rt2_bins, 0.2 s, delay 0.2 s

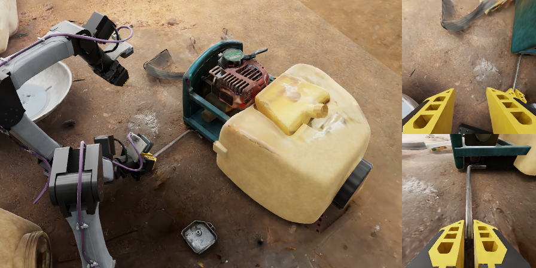R 278 126 18, 85 13 -51, 19 -98 7, 10. L 288 344 198, 38 14 -91, 34 -94 0, 47. Camera 97 -489 986, 31 51 -80, 86 -52 0

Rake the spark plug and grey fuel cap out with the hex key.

0 143 132 128 129 128 129 255 128 128 128 128 128 128 126
